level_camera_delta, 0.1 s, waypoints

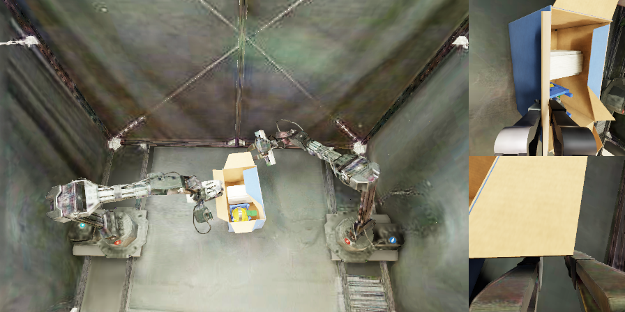R 69 1104 544, -83 54 -13, -35 -32 88, 16. L -40 1053 356, 56 82 10, 82 -57 10, 2. Camera 1239, 1 90 44, 100 -1 0

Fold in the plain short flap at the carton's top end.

R497494499499501500501 L500500500499501499498
